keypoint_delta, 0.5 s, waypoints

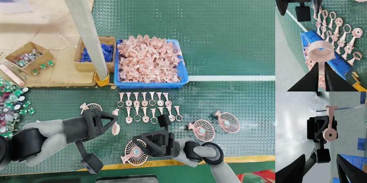R 24 380 33, -89 -41 21, -44 90 -7, 49. L -59 365 86, 72 58 38, -59 80 -10, 9. Camera 553, 4 89 45, 100 -5 0

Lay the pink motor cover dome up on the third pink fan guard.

R479490505499502501501493499 L499495500518479500508485498
